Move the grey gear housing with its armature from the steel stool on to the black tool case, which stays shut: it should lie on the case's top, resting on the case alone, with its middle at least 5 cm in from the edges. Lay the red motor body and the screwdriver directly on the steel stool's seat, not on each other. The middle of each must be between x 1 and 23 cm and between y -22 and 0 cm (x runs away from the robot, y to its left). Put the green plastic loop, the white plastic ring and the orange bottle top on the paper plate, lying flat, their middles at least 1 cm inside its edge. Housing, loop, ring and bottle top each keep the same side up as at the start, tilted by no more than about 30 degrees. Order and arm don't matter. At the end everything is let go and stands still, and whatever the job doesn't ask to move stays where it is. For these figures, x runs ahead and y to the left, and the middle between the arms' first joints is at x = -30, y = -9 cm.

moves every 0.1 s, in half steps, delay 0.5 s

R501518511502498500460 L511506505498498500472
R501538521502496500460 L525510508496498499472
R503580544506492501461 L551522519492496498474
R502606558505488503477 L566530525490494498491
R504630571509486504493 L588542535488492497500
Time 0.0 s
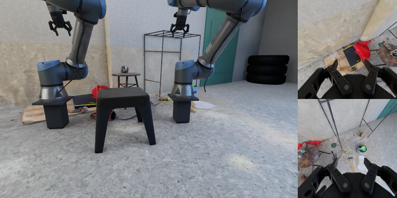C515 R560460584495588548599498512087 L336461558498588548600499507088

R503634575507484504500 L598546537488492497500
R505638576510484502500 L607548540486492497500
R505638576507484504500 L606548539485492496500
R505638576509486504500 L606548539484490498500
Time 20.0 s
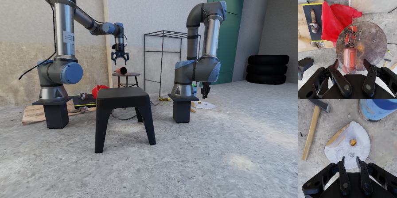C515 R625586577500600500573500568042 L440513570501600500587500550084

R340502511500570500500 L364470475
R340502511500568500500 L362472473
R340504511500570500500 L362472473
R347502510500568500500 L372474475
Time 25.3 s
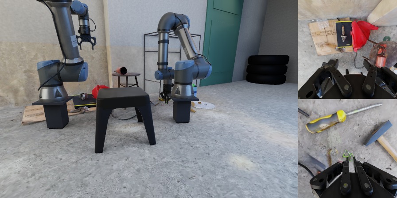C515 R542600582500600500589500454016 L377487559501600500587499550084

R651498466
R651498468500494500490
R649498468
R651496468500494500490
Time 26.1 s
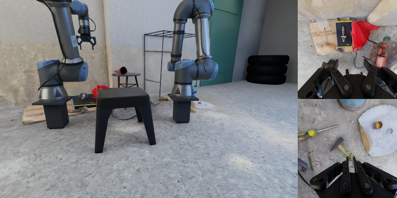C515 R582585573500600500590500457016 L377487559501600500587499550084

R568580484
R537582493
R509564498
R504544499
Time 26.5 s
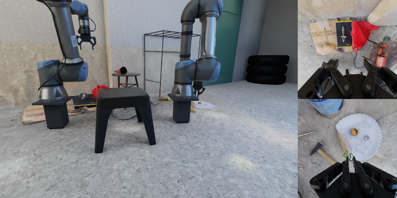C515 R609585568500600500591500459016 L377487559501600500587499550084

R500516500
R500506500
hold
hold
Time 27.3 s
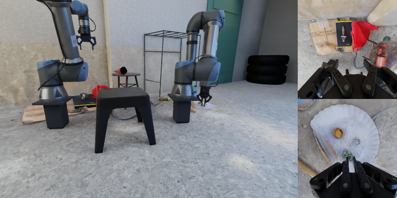C515 R621602565500600500592500461016 L377487559501600500587499550084

R487422509500500500514
R477402517
R445414536506474501500
R423442550511448505500
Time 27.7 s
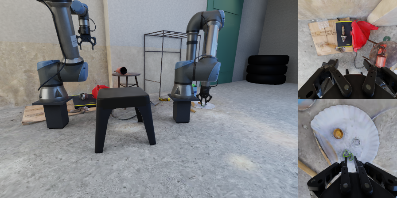C515 R621601565500600500592500461031 L377487559501600500587499550084

R399478563516426508500
R393488570516424510500
R389500571516422510500
R389502571516420508500
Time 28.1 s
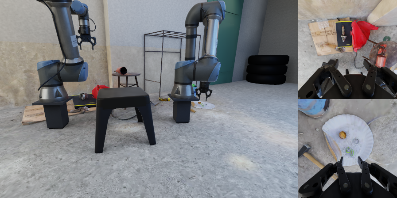C515 R619588567500600500592500462052 L377487559501600500587499550084

R388502573516420508500
R388502573516420508500
R388500573516422510500
R389502569516422510500
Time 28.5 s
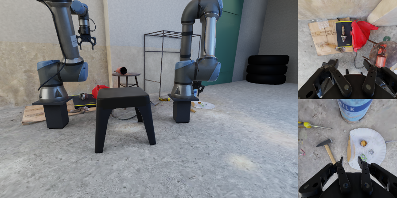C515 R601583578493599508600507503052 L377487559501600500587499550084

R389502571516422508500
R389502569515422508500
R407502559513434507500
R422502548511444507500
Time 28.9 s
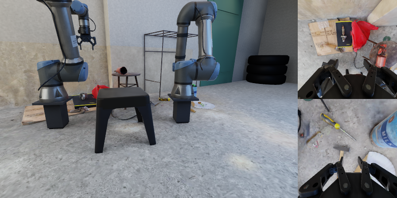C515 R581583591483598512585509552052 L377487559501600500587499550084

R439502538509456504500
R442502535507460504500
R451502529505466503500
R457502524505470503500
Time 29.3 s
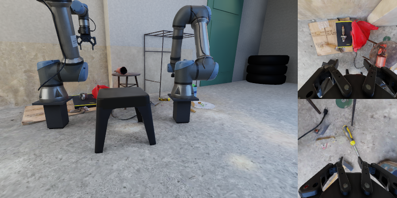C515 R562583603472595510551506586052 L377487559501600500587499550084

R476502514503482503500
R490502506502492500500
hold
hold
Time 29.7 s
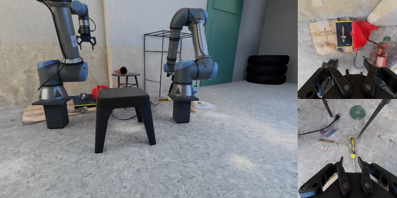C515 R550583610466594507524502597052 L377487559501600500587499550084

hold
hold
R493514504
R485526509
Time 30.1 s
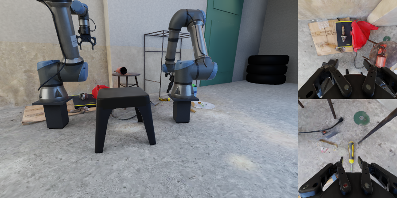C515 R546583613465593505514500599052 L377487559501600500587499550084

R478556515
R475574516
R482580512
R490570506
R500548500
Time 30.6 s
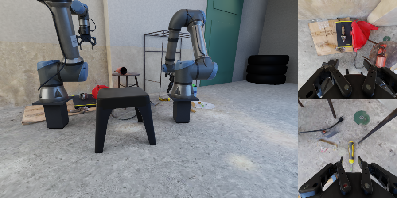C515 R546584613465593505514500599052 L377487559501600500587499550084

R500536500
R502516500
R500508502
hold
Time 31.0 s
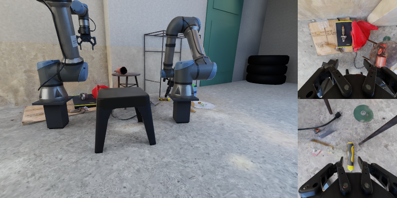C515 R542596615465593505514500599052 L377487559501600500587499550084

hold
R502500500500502500460
R502500500500502500460
R502500500500502500460
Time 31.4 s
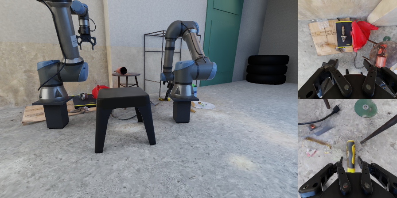C515 R542602615465593505514500599052 L377487559501600500587499550084

R500500498500500500464
R500500498500500500466
R500500498500500500466
R500500500500500500466
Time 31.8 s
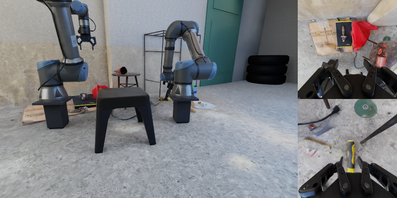C515 R542602616465593505514500599044 L377487559501600500587499550084

hold
hold
hold
hold
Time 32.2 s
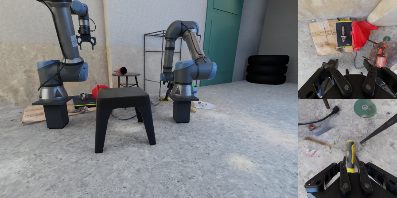C515 R542602616465593505514500599034 L377487559501600500587499550084

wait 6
R500490498
R501478494
R501448490
R501428488
R501390488500514500490
R501368488500528500490
R500348492500540500490
R500350494502542500490
R500348494502542500490
R500348492502542500490
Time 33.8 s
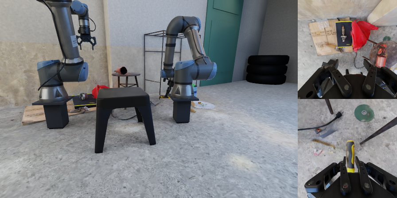C515 R542592613465593505515500599034 L377487559501600500587499550084

R498348491500542500490
R496350491500542500490
R476352488500542500490
R461356484502542500490
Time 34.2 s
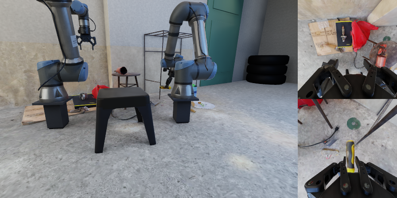C515 R543567612467594513538500593034 L377487559501600500587499550084

R425374477502542500490
R406392472502542500490
R378426467500542500490
R369448464502542500490
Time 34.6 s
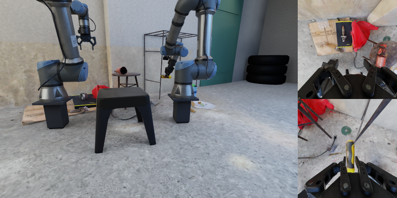C515 R542540610472594521561500580034 L377487559501600500587499550084

R359476462500542500490
R355486461501542502490
R353496462500542502490
R353498462502542500490
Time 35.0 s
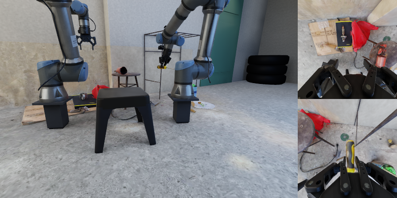C515 R529519605479594528579500561034 L377487559501600500587499550084

R355498463500542500490
R355498463500542500490
R372522467500536500490
R386544471500530500490
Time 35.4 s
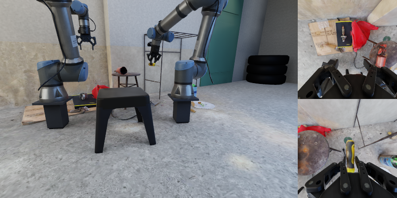C515 R505514598487594533593500538034 L377487559501600500587499550084

R431568480500518500490
R459572492500508502490
R490558498
R494540499
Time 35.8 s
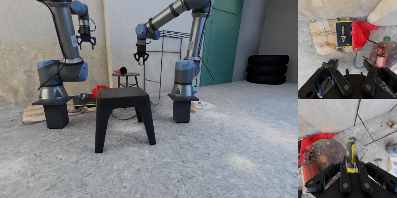C515 R479514592496594535599500512034 L377487559501600500587499550084

R498516500
R498508500
hold
hold
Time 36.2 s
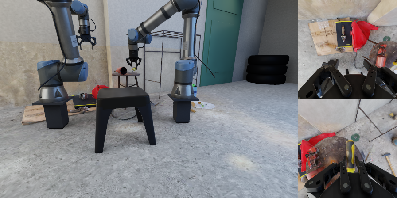C515 R467525589499594535600500502034 L377487559501600500587499550084

R498500500500500500524
R498500500500500500524
R498488500500500500524
R500476500500500500519
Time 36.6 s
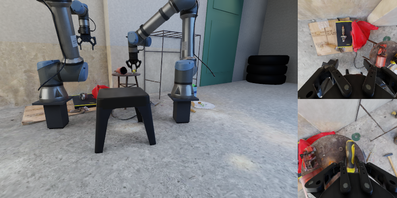C515 R467529588499594535600500502034 L377487559501600500587499550084

R500446500502500500505
R500424500
R498396501
R498386501
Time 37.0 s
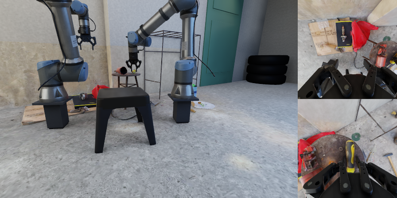C515 R467529588499594535600500502045 L377487559501600500587499550084

R498404501
R500428500
R500466500
R500482500
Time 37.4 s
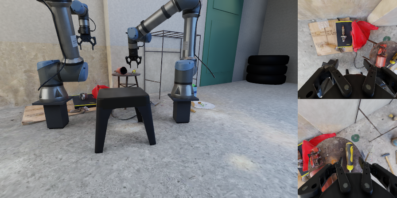C515 R467519588500593536600500502057 L377487559501600500587499550084

hold
hold
hold
hold
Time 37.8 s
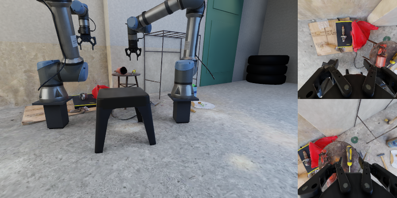C515 R467504588499593536600500502057 L377487559501600500587499550084

hold
hold
hold
hold
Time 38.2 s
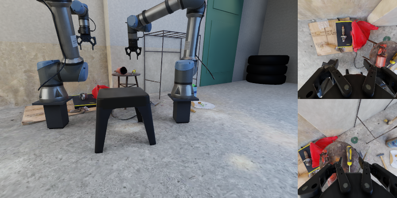C515 R467503588499593536600500502057 L377487559501600500587499550084

hold
hold
hold
hold
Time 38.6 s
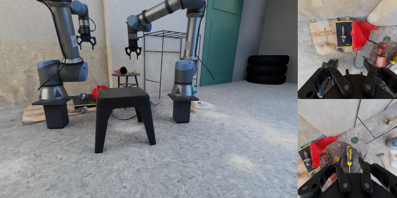C515 R467503588499593536600500502057 L377487559501600500587499550084

done
